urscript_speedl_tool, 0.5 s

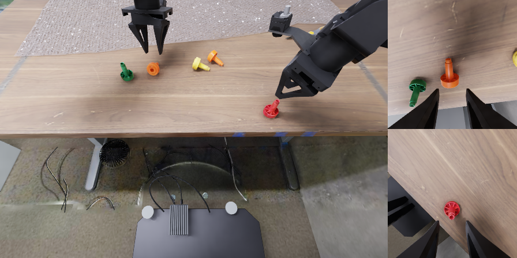R 191 267 252, -20 97 17, 65 0 76, 36. L -107 291 414, -2 95 -31, 98 -4 -18, 36. Base. Camera 356, 0 87 50, 100 0 0

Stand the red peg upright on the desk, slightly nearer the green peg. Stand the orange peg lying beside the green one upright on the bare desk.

speedl(in_tool([-0.013, -0.009, 0.016, 0.02, -0.02, -0.03]), a=5) # right
rq_move(165) # right
speedl(in_tool([0.015, -0.006, 0.003, 0.05, -0.03, -0.10]), a=5) # left
rq_move(165) # left
set_base([0.000, 0.000, 0.000])
